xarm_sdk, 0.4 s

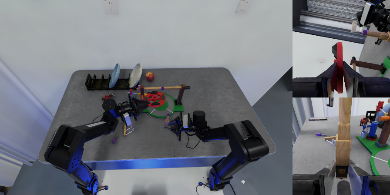R 289 -90 90, 23 94 -25, 97 -24 0, 20. L 326 19 249, 20 -97 9, -15 -13 -98, 10. Camera -106 49 832, 63 -3 -78, -4 -100 1
right.set_servo_cartesian([288.5, -89.9, 89.6, 179.8, -75.8, 76.3])
right.set_gripper_position(187)
left.set_servo_cartesian([326.0, 19.4, 249.0, -84.5, -9.7, -169.2])
left.set_gripper_position(94)

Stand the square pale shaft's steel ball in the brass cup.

right.set_servo_cartesian([288.6, -90.1, 90.1, 179.9, -75.9, 76.3])
right.set_gripper_position(0)
left.set_servo_cartesian([290.5, -19.1, 246.9, -87.7, -3.2, -178.4])
left.set_gripper_position(0)
